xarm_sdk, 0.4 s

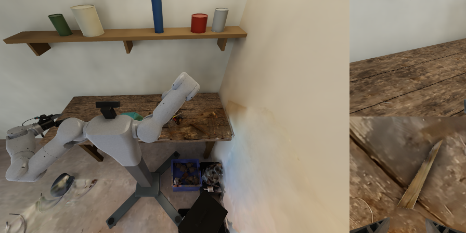R 289 -276 85, -5 5 -100, 69 -72 -7, 25. L 248 505 215, 84 -47 -26, -48 -88 3, 83. Camera -399 -332 942, 65 0 -76, -1 -100 -2
right.set_servo_cartesian([289.5, -276.4, 85.3, -176.0, -0.2, 43.6])
right.set_gripper_position(255)
left.set_servo_cartesian([248.0, 505.0, 215.5, 173.1, -75.1, -22.1])
left.set_gripper_position(850)

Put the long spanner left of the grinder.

right.set_servo_cartesian([322.0, -300.2, 113.4, -173.9, -5.7, 73.7])
right.set_gripper_position(262)
